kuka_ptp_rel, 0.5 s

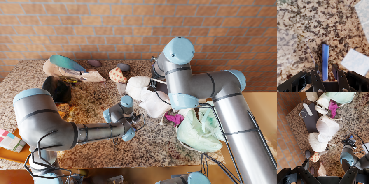R joints 100 -112 93 -103 -89 -59, 407 -134 527, 52 12 -85, -81 37 -45, 87. L joints 36 -68 115 -137 -90 -102, 415 -3 23, 0 0 -100, -74 67 0, 42. Camera -75 -48 998, 64 -2 -77, -2 -100 2

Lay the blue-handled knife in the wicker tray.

R: GRIP(87.4)
L: PTP_REL {A1 0.00, A2 0.25, A3 0.08, A4 -0.33, A5 0.00, A6 0.09}
L: GRIP(37.8)
